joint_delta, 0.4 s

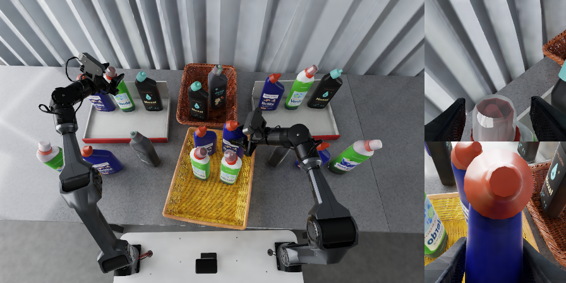R joints 5 94 -77 57 63 -84, 370 -98 194, 29 79 -54, 93 -37 -4, 41. L joints 16 132 -136 -53 54 76, 612 334 250, 84 -41 -35, -52 -79 -33, 57. Camera -4 -8 926, 44 -1 -90, -2 -100 1

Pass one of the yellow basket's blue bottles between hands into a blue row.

R501480484507498506459 L500500500500500500499
